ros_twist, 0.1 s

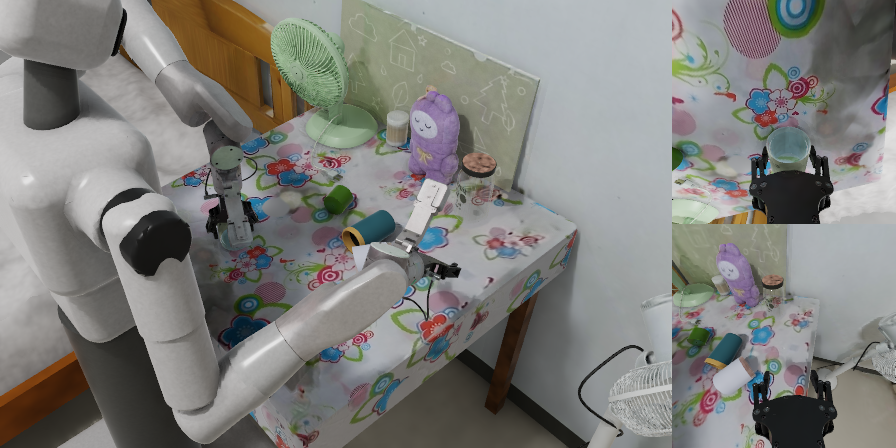R 464 -328 145, 78 23 -58, 28 -96 0, 70. L 305 85 38, 7 15 -99, -91 42 0, 69. Camera -226 -830 1000, 49 55 -68, 74 -67 0

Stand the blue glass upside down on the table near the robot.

right_twist: {linear: {x: 0.000, y: 0.000, z: 0.000}, angular: {x: 0.00, y: 0.00, z: 0.00}}
right_gripper: {position: 0.070}
left_twist: {linear: {x: -0.014, y: -0.016, z: -0.004}, angular: {x: 0.07, y: -0.01, z: -0.01}}
left_gripper: {position: 0.070}
